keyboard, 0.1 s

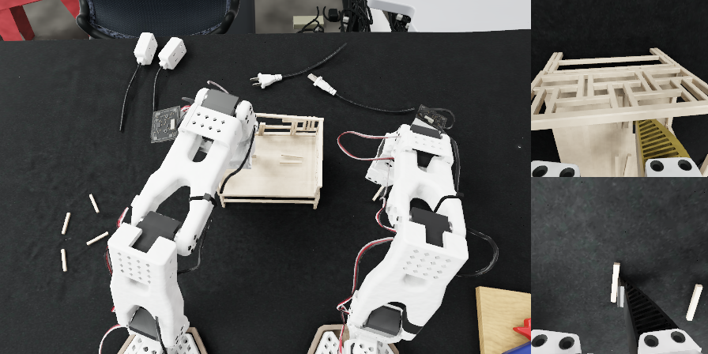R 182 534 221, 0 100 1, 84 1 -54, 3. L -29 471 267, 7 98 18, 2 -18 98, 11. Camera 545, 0 90 43, 100 0 0

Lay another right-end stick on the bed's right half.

R> a3 r11 s4 k1 q1 x3 L> d1 r8 s14 q2 l1 z7
